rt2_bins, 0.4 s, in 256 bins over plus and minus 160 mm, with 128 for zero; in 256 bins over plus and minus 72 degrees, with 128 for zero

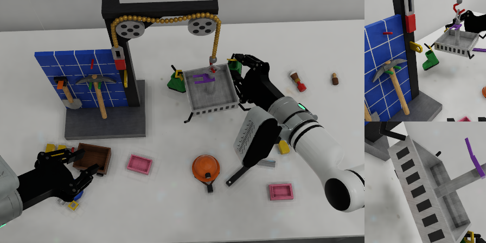R 509 -81 101, 86 37 -35, 47 -31 82, 29. L 316 204 142, 53 -61 -59, -76 -65 0, 30. Camera 102 53 794, 39 -2 -92, -6 -100 0

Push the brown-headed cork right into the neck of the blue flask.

0 120 125 131 128 128 128 136 128 128 128 128 128 128 134
